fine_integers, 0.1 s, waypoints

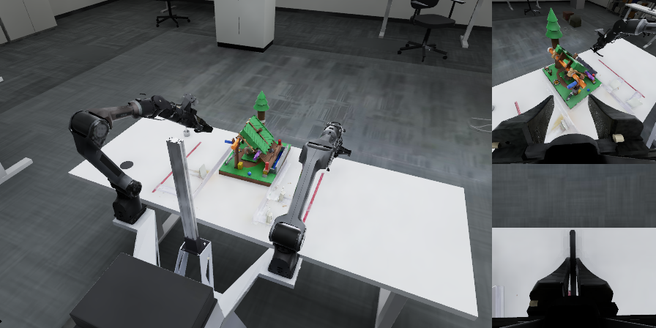R 594 -321 42, 35 3 -94, 0 -100 -3, 9. L 322 143 257, 62 -49 -61, -57 -82 8, 60. Camera -614 -423 926, 72 31 -62, 38 -92 -1
59360,-32075,4247,-30619,162,-5541,917,32233,14308,25698,24550,-7154,11703,5956

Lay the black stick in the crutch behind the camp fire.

53976,-22093,9830,-27996,90,-4962,0,34965,16078,23701,26224,-1172,11588,5110
